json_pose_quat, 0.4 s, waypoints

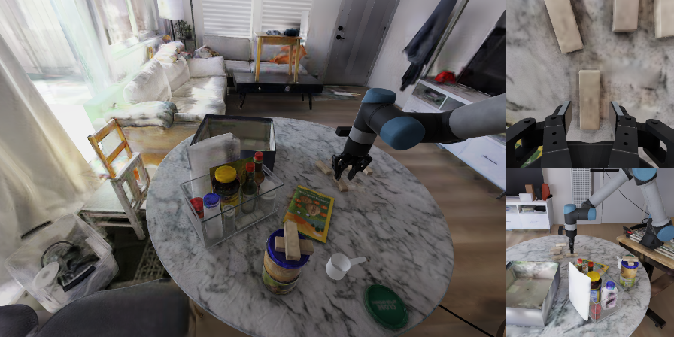R 575 -237 49, 0 0 -100, -55 -84 0, 40. Camera 359 396 516, 59 -51 -63, -62 -78 6
{"arm": {"position": [0.575, -0.237, 0.049], "rotation": [0.001, 0.958, -0.287, 0.001], "gripper": 0.040}}

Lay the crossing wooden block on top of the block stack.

{"arm": {"position": [0.576, -0.235, 0.025], "rotation": [0.001, 0.957, -0.290, 0.001]}}
